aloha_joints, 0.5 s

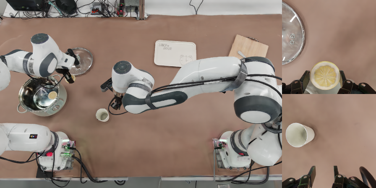R joints 50 28 22 -101 -1 131 24, 195 123 163, -14 11 -98, 74 -65 -18, 36. L joints -3 -16 -12 -156 -2 139 45, 370 446 156, -2 4 -100, -84 -55 0, 59. Camera -83 8 1068, 36 1 -93, 0 -100 -1
[-0.053, -0.281, -0.203, -2.721, -0.032, 2.432, 0.782, 0.69, 0.872, 0.481, 0.392, -1.756, -0.023, 2.289, 0.410, 0.43]

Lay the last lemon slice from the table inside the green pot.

[0.025, -0.395, -0.038, -2.793, -0.013, 2.418, 1.097, 0.35, 1.029, 0.752, 0.340, -1.343, -0.111, 2.154, 0.504, 0.43]
